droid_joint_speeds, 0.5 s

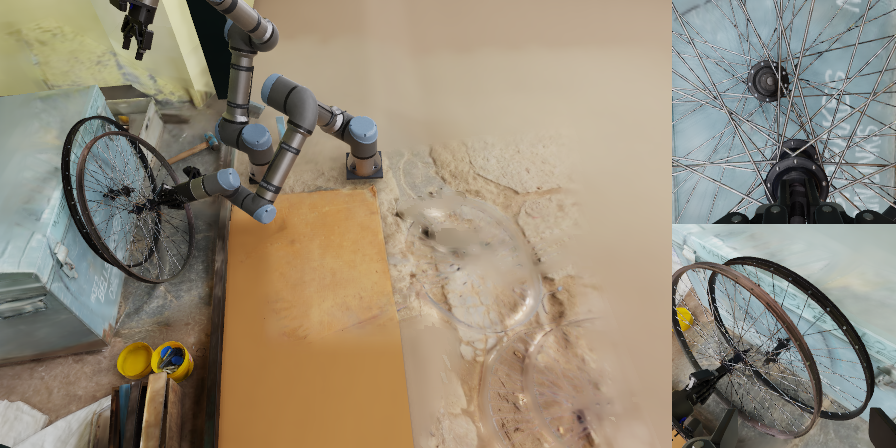R joints -122 -60 -68 -105 80 12, 133 -520 713, 42 -46 -78, -73 -68 1, 88. L joints -131 -131 -89 17 47 105, 402 -536 292, 7 -96 -27, -3 27 -96, 14. Camera 1477 205 1517, -61 -6 -79, 0 100 -7

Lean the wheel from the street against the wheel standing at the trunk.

[0.00, 0.00, 0.00, 0.00, 0.00, 0.00, 0.00, 0.00, -0.01, -0.01, 0.02, 0.00, 0.00, 1.00]
